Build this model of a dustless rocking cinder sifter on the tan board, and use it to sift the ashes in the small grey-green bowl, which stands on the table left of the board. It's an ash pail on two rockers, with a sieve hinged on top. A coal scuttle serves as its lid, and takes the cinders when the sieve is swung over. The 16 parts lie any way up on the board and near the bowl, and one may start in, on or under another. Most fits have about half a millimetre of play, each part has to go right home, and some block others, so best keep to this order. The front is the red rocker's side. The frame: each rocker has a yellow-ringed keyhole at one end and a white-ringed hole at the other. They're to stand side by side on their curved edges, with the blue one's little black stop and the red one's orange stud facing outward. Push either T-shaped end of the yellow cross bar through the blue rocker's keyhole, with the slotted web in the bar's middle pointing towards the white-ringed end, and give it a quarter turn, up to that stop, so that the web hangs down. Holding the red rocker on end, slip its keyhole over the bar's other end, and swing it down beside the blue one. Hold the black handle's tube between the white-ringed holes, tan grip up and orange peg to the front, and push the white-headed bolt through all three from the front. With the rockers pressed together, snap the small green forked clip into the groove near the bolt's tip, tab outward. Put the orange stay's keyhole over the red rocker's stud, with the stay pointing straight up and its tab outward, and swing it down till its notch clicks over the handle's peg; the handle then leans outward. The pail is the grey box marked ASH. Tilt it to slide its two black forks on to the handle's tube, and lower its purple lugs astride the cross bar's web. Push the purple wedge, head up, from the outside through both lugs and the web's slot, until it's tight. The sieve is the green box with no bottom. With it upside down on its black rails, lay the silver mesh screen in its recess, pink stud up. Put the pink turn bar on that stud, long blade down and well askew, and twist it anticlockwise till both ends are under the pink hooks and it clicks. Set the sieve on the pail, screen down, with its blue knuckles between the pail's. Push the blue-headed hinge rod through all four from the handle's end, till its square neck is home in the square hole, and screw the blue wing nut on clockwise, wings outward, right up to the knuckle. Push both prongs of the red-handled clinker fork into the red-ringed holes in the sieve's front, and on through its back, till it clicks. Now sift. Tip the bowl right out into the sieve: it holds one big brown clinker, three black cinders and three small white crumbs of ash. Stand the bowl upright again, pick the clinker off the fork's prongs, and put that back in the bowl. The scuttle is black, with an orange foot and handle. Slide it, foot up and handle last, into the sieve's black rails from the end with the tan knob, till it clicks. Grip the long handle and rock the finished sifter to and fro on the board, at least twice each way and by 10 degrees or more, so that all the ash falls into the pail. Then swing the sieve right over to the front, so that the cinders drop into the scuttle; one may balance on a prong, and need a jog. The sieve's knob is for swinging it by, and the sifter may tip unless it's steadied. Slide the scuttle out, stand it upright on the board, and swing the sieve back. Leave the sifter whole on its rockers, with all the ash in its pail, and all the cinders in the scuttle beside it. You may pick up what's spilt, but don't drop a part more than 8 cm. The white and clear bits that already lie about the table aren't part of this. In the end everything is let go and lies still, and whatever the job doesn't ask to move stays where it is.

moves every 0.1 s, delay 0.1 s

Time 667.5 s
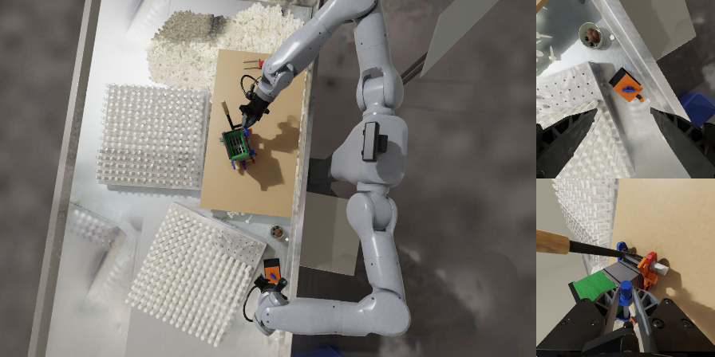C586 R474749320450563441568571519016e565673397 L500752163498600498575500433081e578673173

L509501497502499498500e505501499
L505500498e502501500
L502499498e502501500
hold
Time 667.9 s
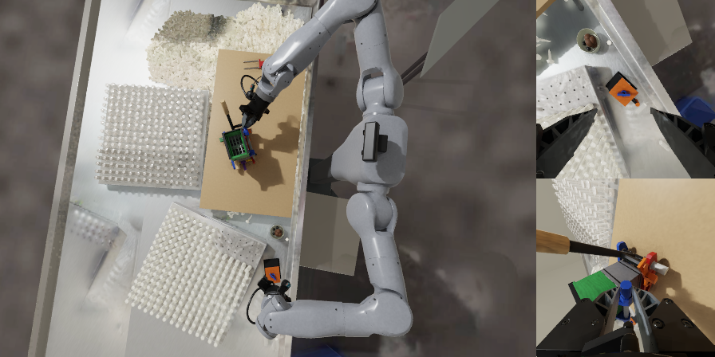C586 R474749320450563441568571519016e565673397 L503752162500600500575500434081e579674173

hold
hold
hold
L500508500
L500517500
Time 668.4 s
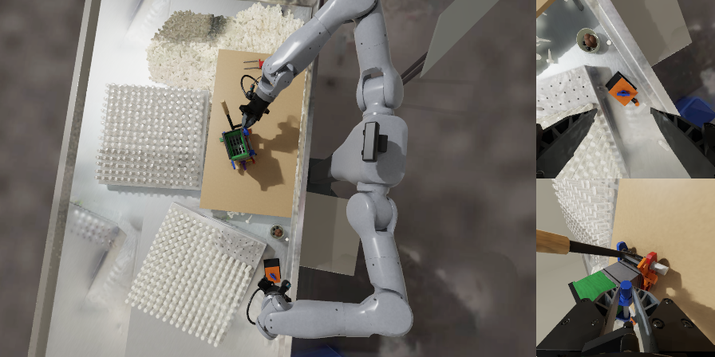C586 R474749320450563441568571519016e565673397 L503752162500600500575500434081e579674172

L501524501
L501527501e496504499
L500522501e496502499
L502518500
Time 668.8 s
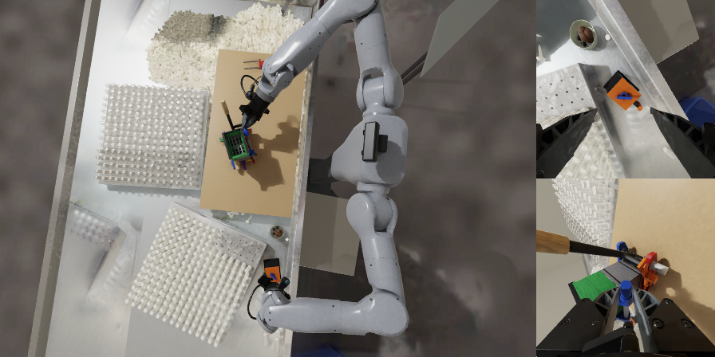C586 R474749320450563441568571519016e565673397 L503761162500600500575500434081e578676172

L501510500
L501504500
hold
hold
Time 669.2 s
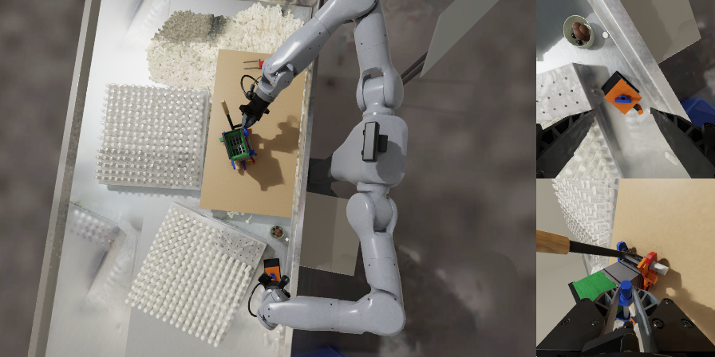C586 R474749320450563441568571519016e565673397 L503764162500600500575500434081e577677171

L500506500500501500472
L500512500500503501472
L501515501500504501483
L501514501500504500500
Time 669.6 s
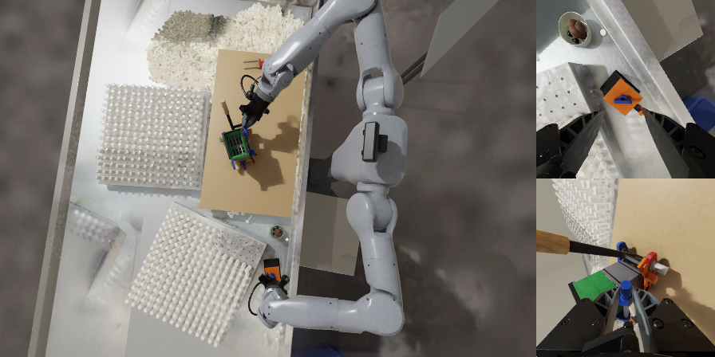C586 R474749320450563441568571519016e565673397 L503767162499600500574500432055e577678171

L500515502
L499518501
L500516500
L501513500
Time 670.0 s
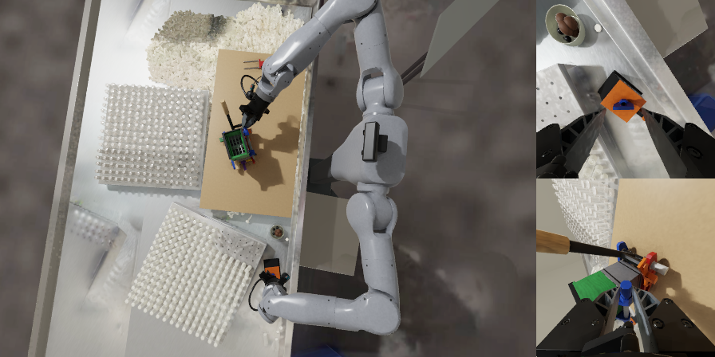C586 R474749320450563441568571519016e565673397 L503773163499600500572500430054e577681170

L500507499
L500503499
hold
hold
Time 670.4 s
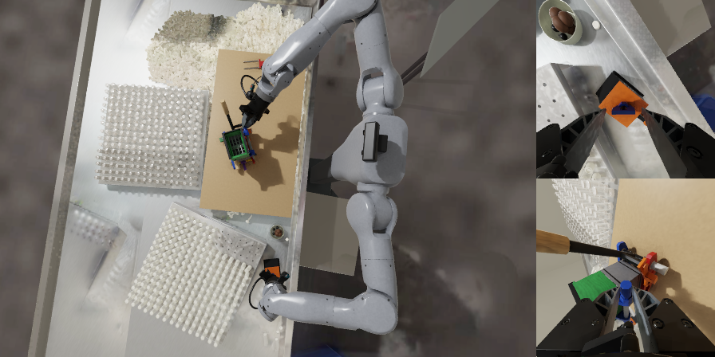C586 R474749320450563441568571519016e565673397 L503776163499600500572501430054e576683170

L500500499500501500460
L500500499500501501460
L500500500500500501460
L501500500500500500466
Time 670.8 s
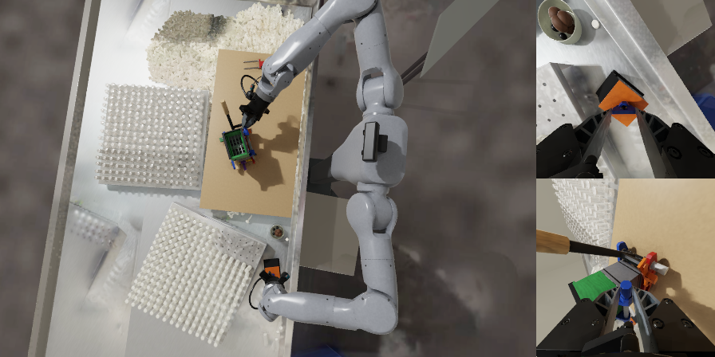C586 R474749320450563441568571519016e565673397 L503776162499600500571501430035e576682170

L501500500500500499466
L501500500500500499466
hold
hold
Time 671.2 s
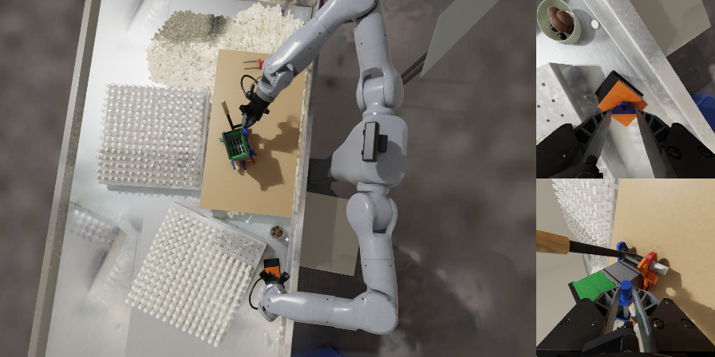C586 R474749320450563441568571519016e565673397 L503776162499600500571501430035e576682170

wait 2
L500490502501499500490
L500481504502498500490
L496478520511491501490
L494480538520485500490
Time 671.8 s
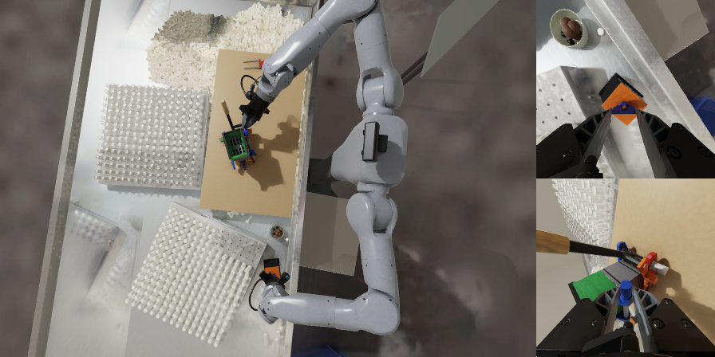C586 R474749320450563441568571519016e565673397 L504772166500600506574504433035e576681170

L492484546525479498490
L492488552527476495490
L493492554527475491490
L493492555527475489490
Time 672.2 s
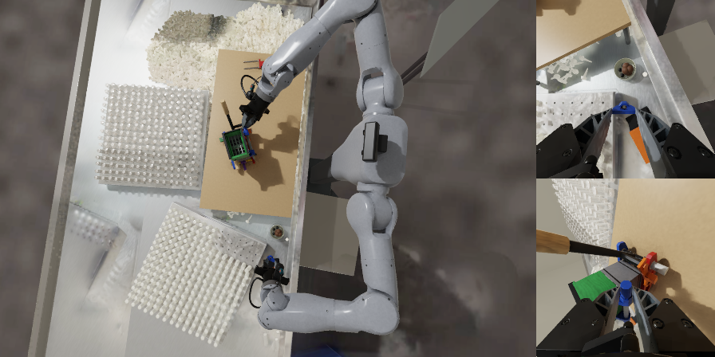C586 R474749320450563441568571519016e565673397 L501765186497591541591519464035e576682170

L493491555526476486490
L495492554525476483490
L494492555524477480490
L495493554522478478490
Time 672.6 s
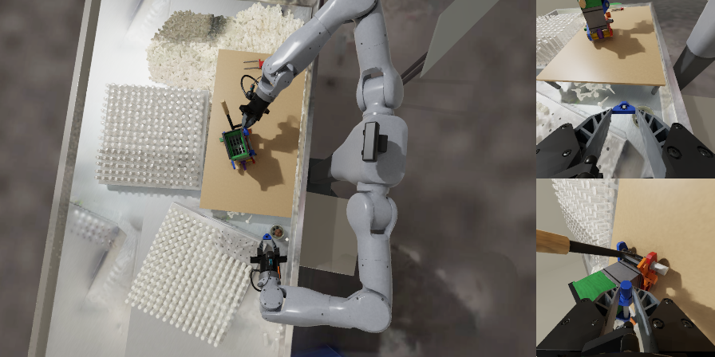C586 R474749320450563441568571519016e565673397 L497761209493570571600504506035e573688169

L495491555522480477490
L496491553521481475490
L496492552521482472490
L497493552520483471490
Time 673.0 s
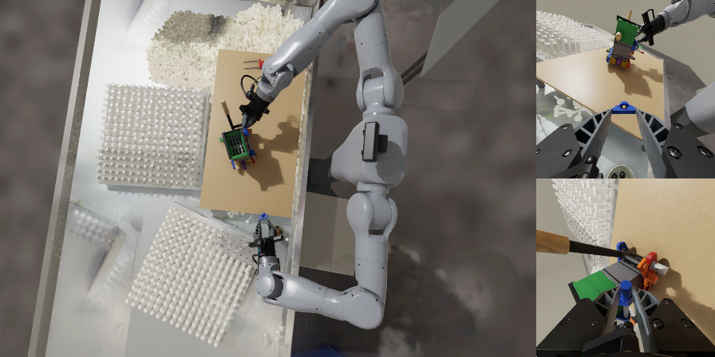C586 R474749320450563441568571519016e565673397 L494756231489548587588463531035e571695168

L497492551519485471490
L498492550519487470490
L497491550519488469490
L497492550519489468490
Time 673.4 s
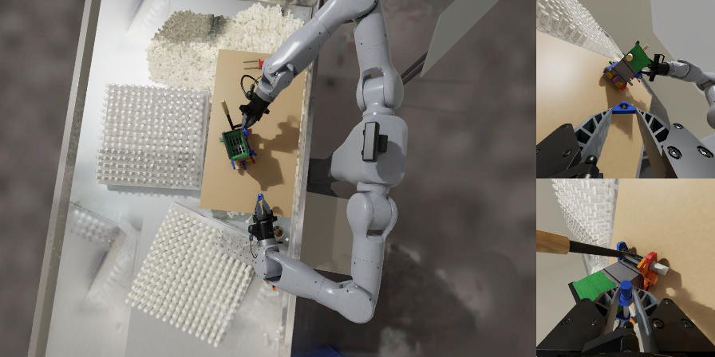C586 R474749320450563441568571519016e565673397 L491752251484527595554422531035e569704169

L498491549519490468490
L498491548519491468490
L499492543518493471490
L499492539516494475490
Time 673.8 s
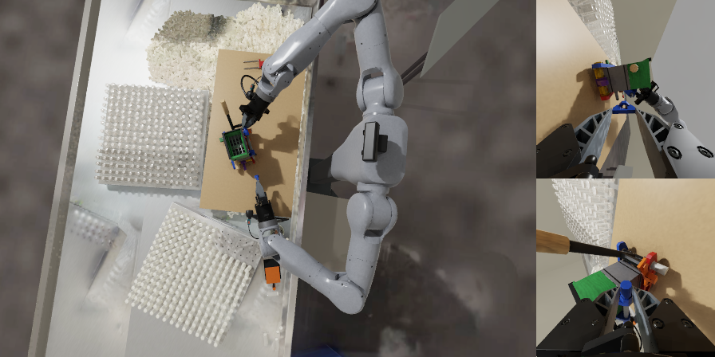C586 R474749320450563441568571519016e565673397 L489749269476510597507401512035e567716171

L499493528511496482490
L501494521508498488490
L500497510504499495490
L502499505
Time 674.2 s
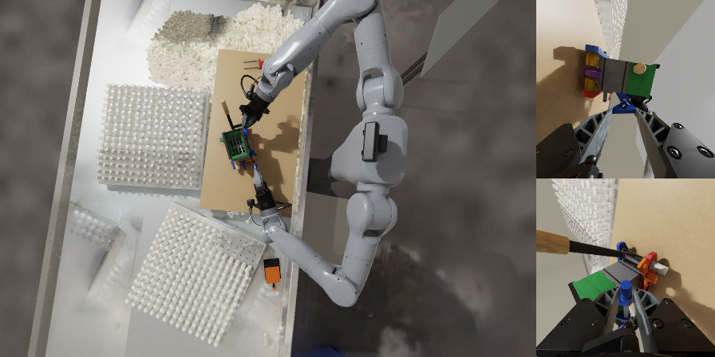C586 R474749320450563441568571519016e565673397 L488747279472501596483402496035e565723173

hold
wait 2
L499500506498499501490
L498501512497497501490
L500499509
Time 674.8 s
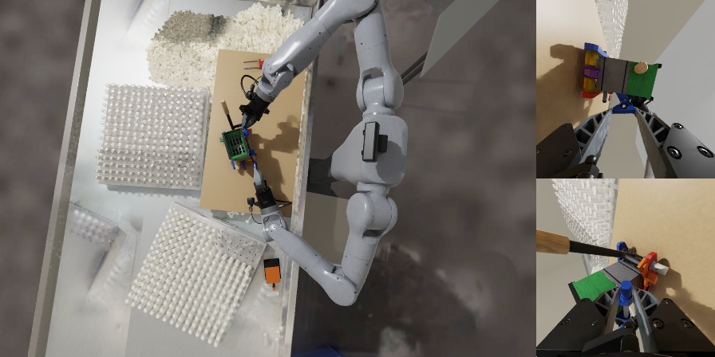C586 R474749320450563441568571519016e565673397 L487747281470503595483401497035e565723173

L501499504
hold
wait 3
L500500501501500500490
L499500503502499500490
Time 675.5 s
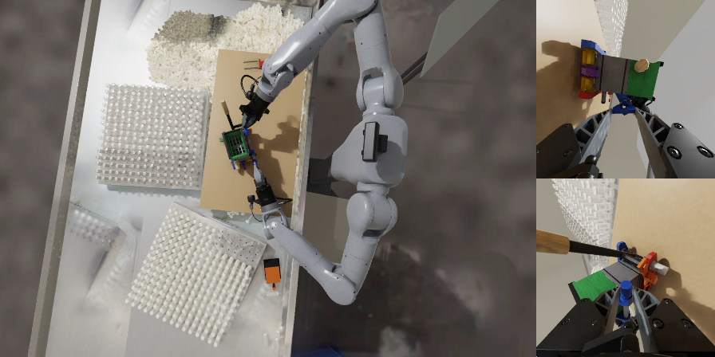C586 R474749320450563441568571519016e565673397 L487747283469503595484401498035e565724174

L499500505
L499501506
L499501506
L498500506
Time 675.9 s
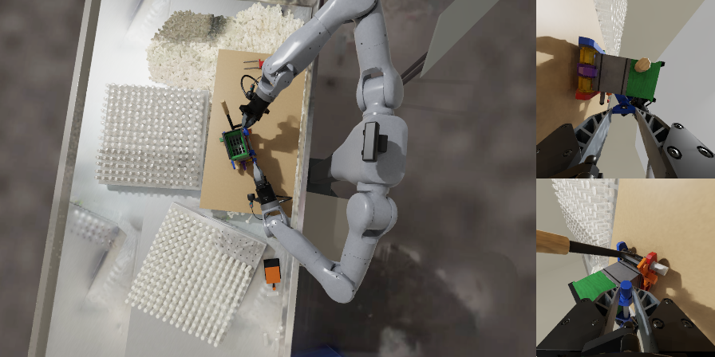C586 R475749320450563441568571519016e565673397 L487747285468501595483401496035e564726174

L499501503
hold
hold
hold
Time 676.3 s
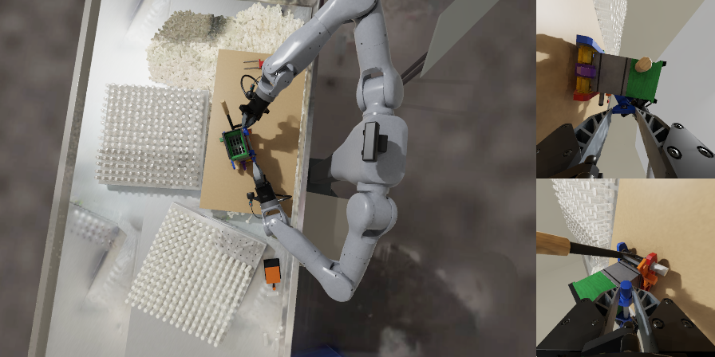C586 R474749320450563441568571519016e566673397 L486747286468501595484401496035e564727175

L500500501497501505490
L499501502495502510490
L499501503490502527490
L500502502487501541490
R501500498 L500502502486501546490
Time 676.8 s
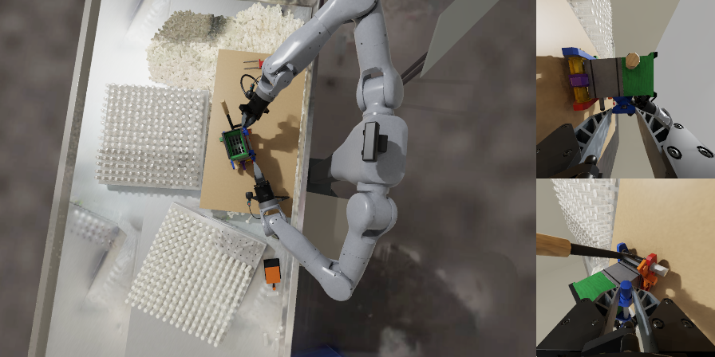C586 R474749321450564441568571518016e566674397 L486747286469503595513401507035e563728176

R501500497 L500502502486501547490
R502500497 L500501501486501548490
R502500497 L500501501486501547490
R502500497 L500501501486500547490
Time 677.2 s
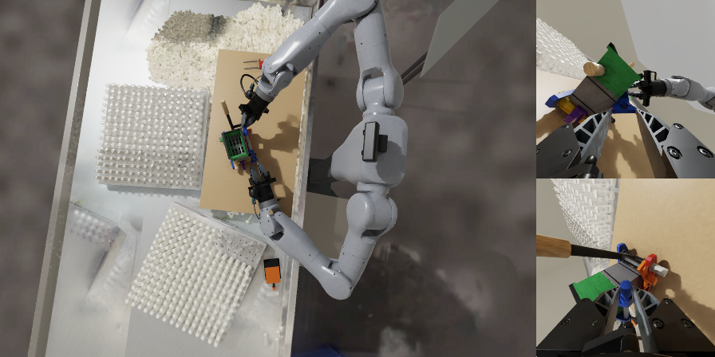C586 R474749321450564442568571518016e566674397 L485748287469501595574438525035e563729176

R502500497 L499500501486500547490
R502500497 L499500501486501547490
R502500498 L499500501485501548490
R501500498 L499499501486501548490
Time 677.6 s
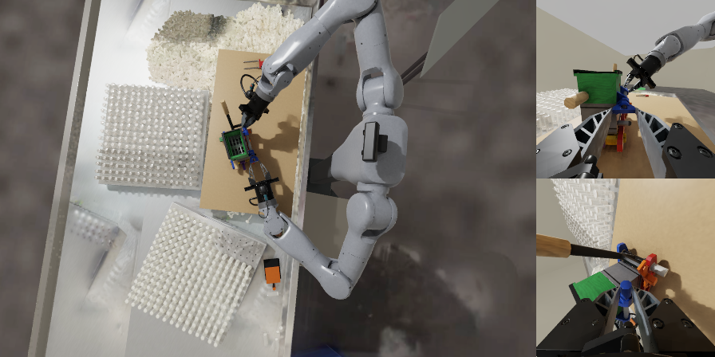C586 R474749321450563441568571518016e566674397 L485748287469499595595508531035e563730176

R501500498 L499499501486501547490
R501500498 L499499501486501547490
R501500498 L500498501486501547490
R501500498 L500498501486501547490
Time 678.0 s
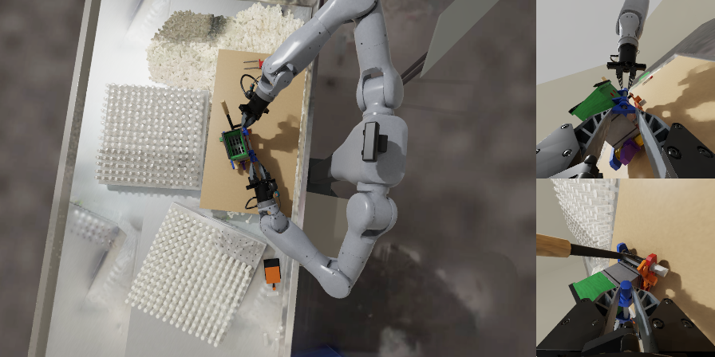C586 R474749321450564441568571518016e565673397 L484748287471499596564574520035e563731177

R501500498 L500498502486500547490
R501500498 L501497502486500548490
R502500498 L501497502486501548490
R502500498 L501498502486501549490
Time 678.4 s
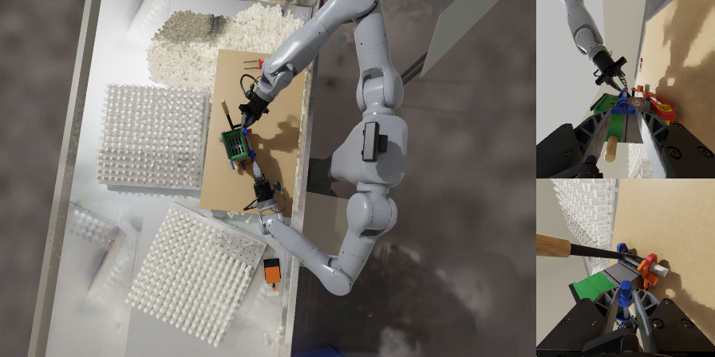C586 R474749321450563441568571518016e565673397 L484747287472500596508600503035e564734178

R502500498 L502498502486501549490
R502500498 L502498502486501548490
R502500498 L502498502486501547490
R502500498 L503498502486501548490
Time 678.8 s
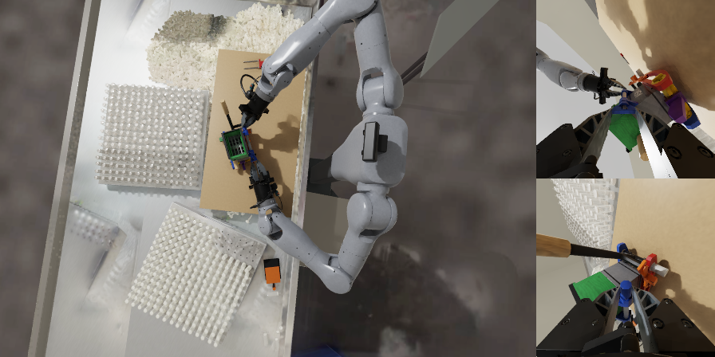C586 R474749321450563441568571518016e565673397 L484747287473501596433571481035e565735179

R502500498 L503498502486501548490
R502500498 L503499502486501545490
R502500498 L504499502486501543490
R501500498 L503499502490501533490
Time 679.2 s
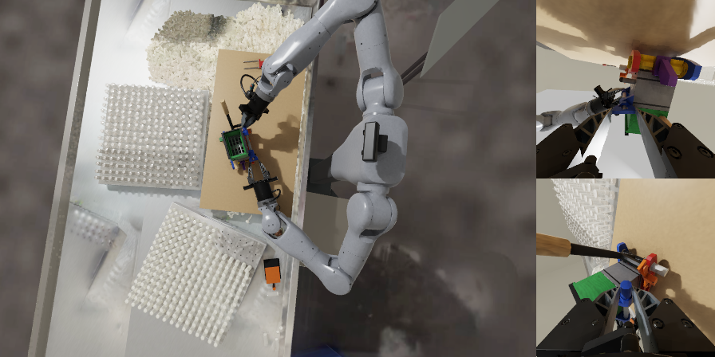C586 R474749320450563441568571518016e565673397 L484747288473502596404506473035e564734178

R501500498 L503499502493501523490
R501500499 L503500501494500519490
L503500501494500519490
L503500501495501516490
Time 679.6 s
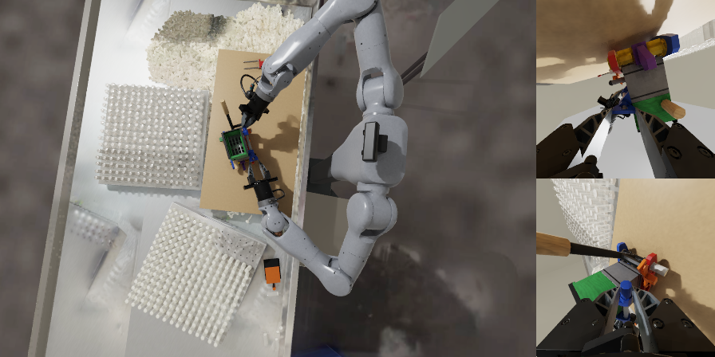C586 R474749320450563441568571518016e565673397 L485746288472503596409468474035e564733178

L502500501496501513490
L502500501498501507490
L502500501
L502500501
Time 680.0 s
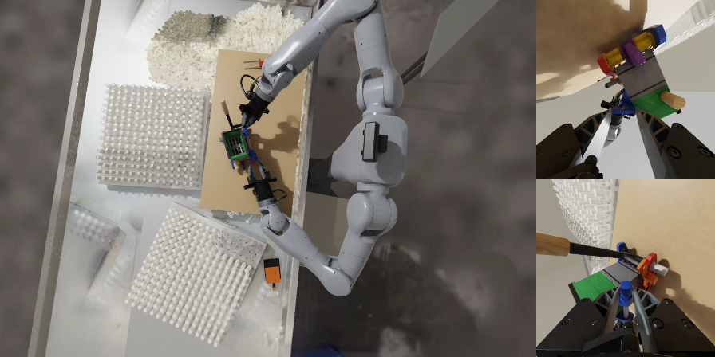C586 R474749320450563441568571518016e565673397 L485746288472504596414454477035e564733178

L502500501
L502500501
L502500501
L502500501
L502500501
L502500501
L502500501
L502500501
L502500501
L502500501
L502500501500500500519
L502500501500500500519
L502500501500500500516
hold
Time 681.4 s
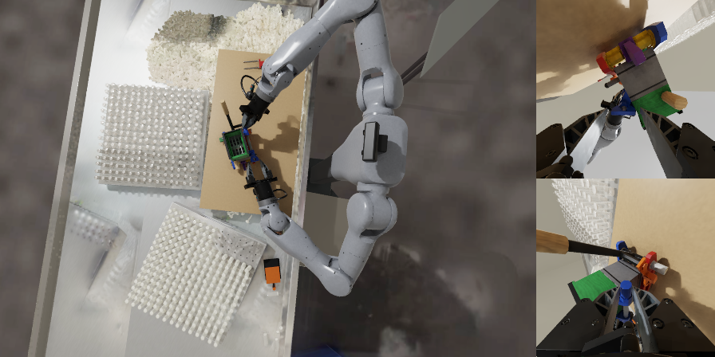C586 R475749320450563441568571519016e565673397 L485746288472503596414454477051e564733178

hold
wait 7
L499499500506500482500
L498498500511500464500
L498499499514500453500
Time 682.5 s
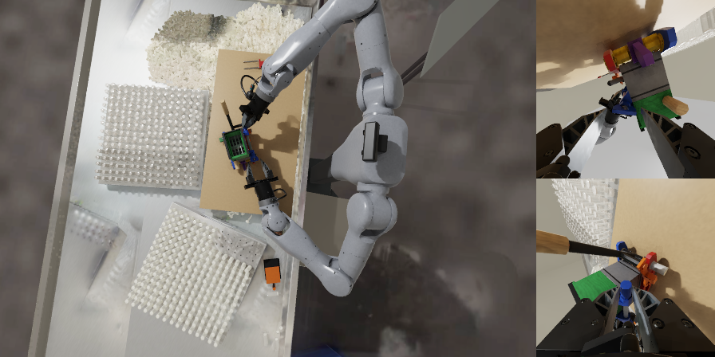C586 R474749320450563441568571519016e565673397 L485746288472503596410465475052e564733178

L497499499515500448500
L497500499516501446500
L497499499516500446500
L497499500516500447500
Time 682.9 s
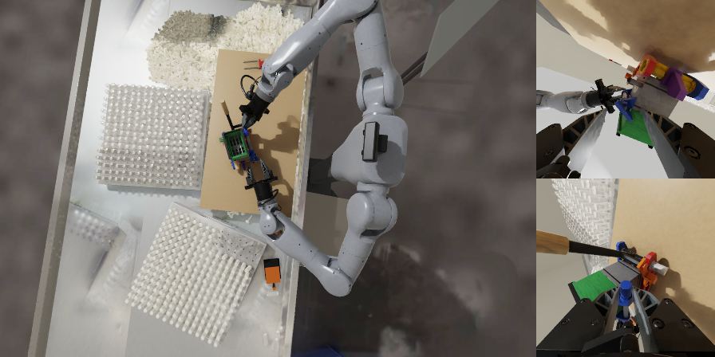C586 R474749320450563441568571519016e565673397 L484746288474502597412542476052e563732178

L496499500516500447500
L496500500517499446500
L497500499516499449500
L499501500509500469500
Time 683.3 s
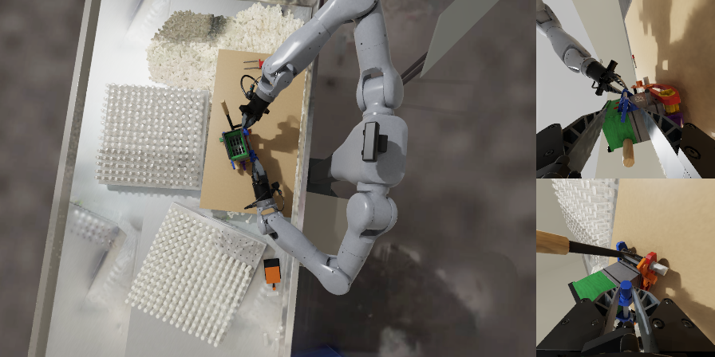C586 R474749320450563441568571519016e565673397 L483746288474499597481598496052e563734179

L499503500508500470500
L498500500507500476500
L499502499508500472500
L498501499507499476500
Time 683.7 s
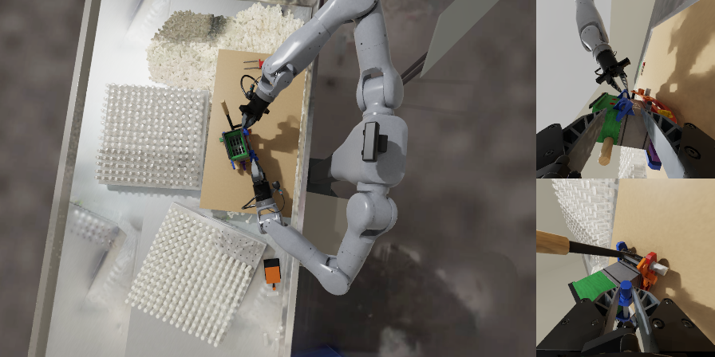C586 R474749320450563441568571519016e565673397 L484747288474498597525597508052e562733178

L499503499508499470500
L499501500507500475500
L500502501509500468500
L498501500511499462500
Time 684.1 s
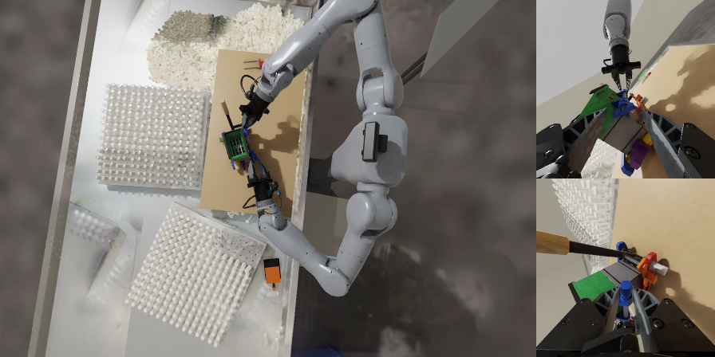C586 R474749320450563441568571519016e565673397 L484748288473498596562576519052e561732178

L500502500510500465500
L500500500505500483500
L499500499501500497500
hold
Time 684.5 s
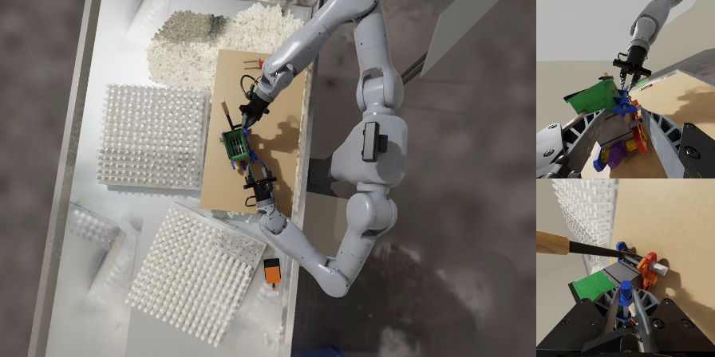C586 R474749320450563441568571519016e565673397 L484748288472498596585546526052e561731178

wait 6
L501500503
L501500505498500500500
L501500506
L501498507498500500500
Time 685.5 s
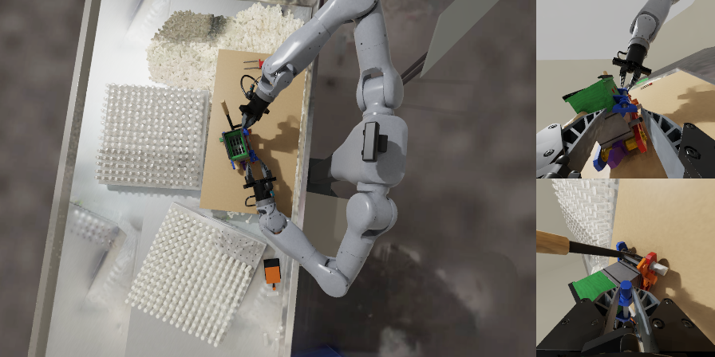C586 R474749320450563441568571519016e565673397 L483749288472499596585547525052e560731178

L501499505
L501498503
hold
hold
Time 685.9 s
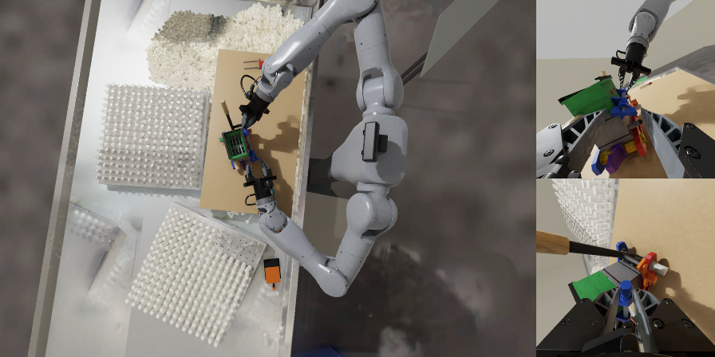C586 R474749320450563441568571519016e565673397 L484748290472501596585547524052e560731178

L500499501500500500460
L500499501500500500460
L501499500500500500461
L501499500500500500466
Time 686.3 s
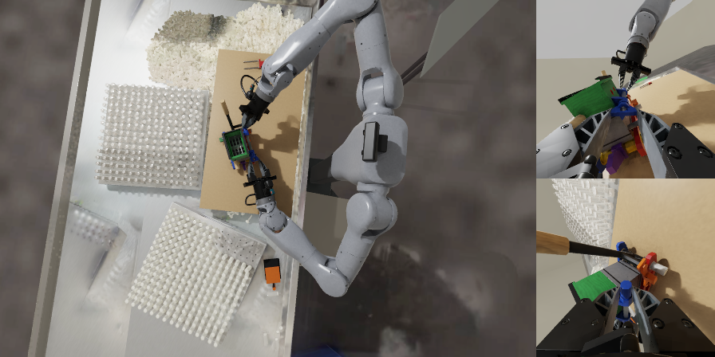C586 R474749320450563441568571519016e565673397 L484749290472501596585547524035e560731178

L501499501500500500466
L501500501501500500466
L501500500
hold
hold
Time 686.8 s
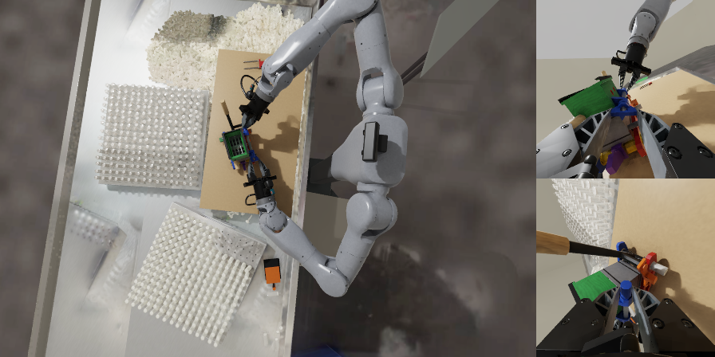C586 R474749320450563441568571519016e565673397 L484748290472501596585547525035e560731178

hold
L500499500496502513490
L499499500492503527490
L497499500489503536490
L497499499488502540490
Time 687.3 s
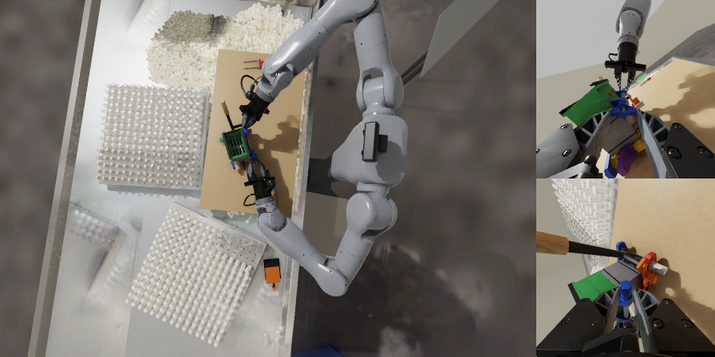C586 R474749320450563441568571519016e565673397 L484748290474501597570570518035e560731178

L498499499487501541490
L498499500488500540490
L499499500490500532490
L499499500493500524490
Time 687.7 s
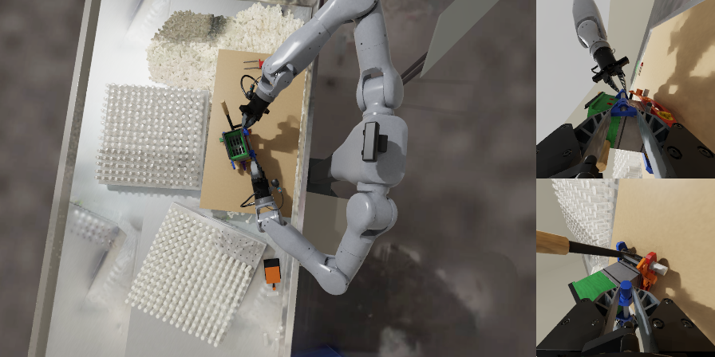C586 R474749320450563441568571519016e565673397 L483748290475503597519598501035e560733179

L500500500496500513490
L500500500499499503490
hold
hold
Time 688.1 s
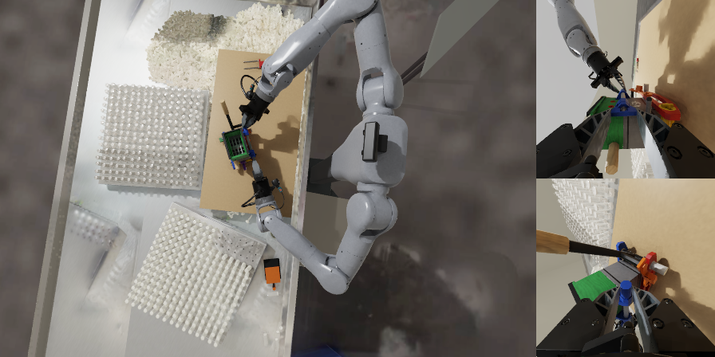C586 R474749320450563441568571519016e565673397 L483747290474504596503600497035e561734179

hold
hold
L500500500496501514490
L499499501492501528490
L499499501493501526490
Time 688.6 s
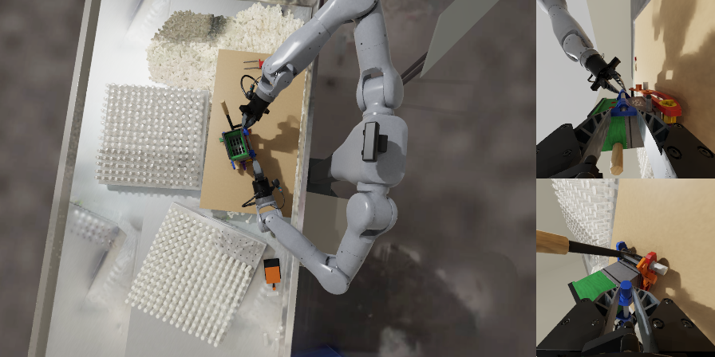C586 R474749320450563441568571519016e565673397 L483747290474504596488599493035e561734179

L500499501495501520490
L500499501496500515490
L500500500497500512490
L500500500497500510490
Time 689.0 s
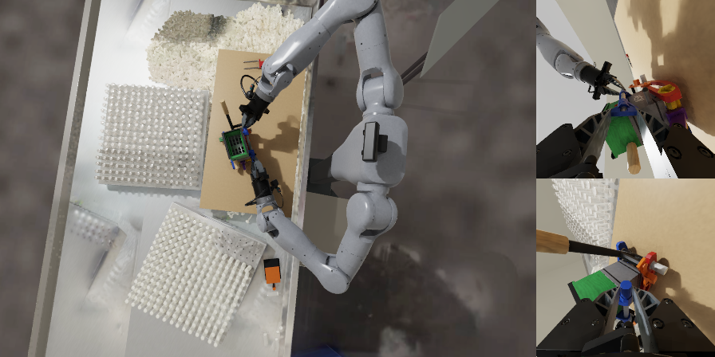C586 R474749320450563441568571519016e565673397 L483746290473504596461591486032e562735179

L500502500497500508472
L500504499497500504477
L500505499498500500478
L500505499499500499478
